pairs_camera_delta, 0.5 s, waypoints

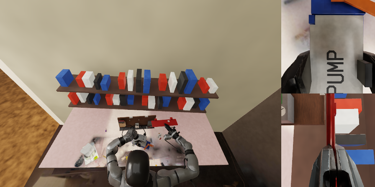R 207 263 896, -58 -60 56, 4 -70 -71, 3. L 5 448 962, 44 73 52, -30 67 -68, 58. Camera 1021, 3 -70 -72

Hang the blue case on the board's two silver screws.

R: position x=+0 y=+0 z=+0 rotation rx=+0.0 ry=+0.0 rz=+0.1 grip=-3 | L: position x=+2 y=-26 z=-23 rotation rx=+3.2 ry=+1.1 rz=-0.7 grip=-13
